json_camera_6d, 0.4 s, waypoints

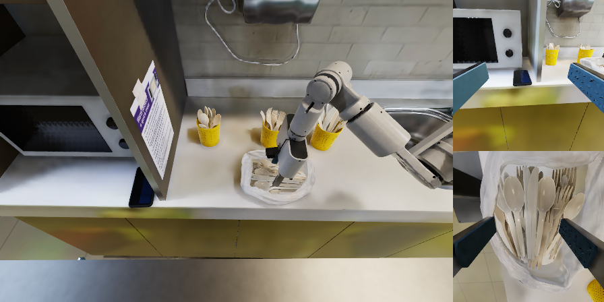R 159 67 696, -12 61 78, 9 -78 62, 78. L -282 262 488, 8 -79 61, 100 6 -5, 94. Base. Head 0 52. Camera 681, 0 -62 -78
{"right": {"position": [0.159, 0.067, 0.696], "rotation": [-0.989, -0.146, -0.035, 0.093, -0.778, 0.622], "gripper": 0.078}, "left": {"position": [-0.282, 0.262, 0.488], "rotation": [-0.002, -0.613, -0.790, 0.997, 0.064, -0.052], "gripper": 0.094}, "base": [0.000, 0.000, 0.000], "head": [0.000, 0.901]}

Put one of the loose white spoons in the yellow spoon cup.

{"right": {"position": [0.167, 0.059, 0.719], "rotation": [-0.974, -0.228, 0.004, 0.174, -0.731, 0.660], "gripper": 0.044}, "left": {"position": [-0.281, 0.261, 0.488], "rotation": [-0.002, -0.612, -0.791, 0.996, 0.066, -0.053], "gripper": 0.094}, "base": [0.000, 0.000, 0.000], "head": [0.000, 0.897]}
